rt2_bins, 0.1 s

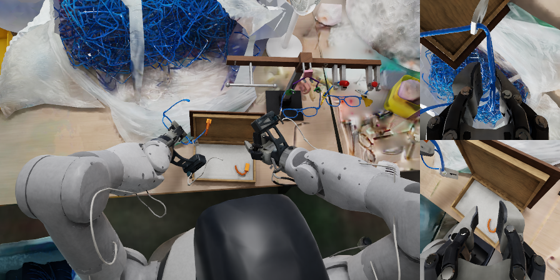R 388 -60 178, 53 60 -61, 57 -77 -27, 26. L 431 160 150, 67 -22 -71, -41 69 -60, 17. Camera 45 54 1144, 34 0 -94, 2 -100 0

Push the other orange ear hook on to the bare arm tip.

0 127 128 123 121 134 117 200 128 128 128 128 128 128 255
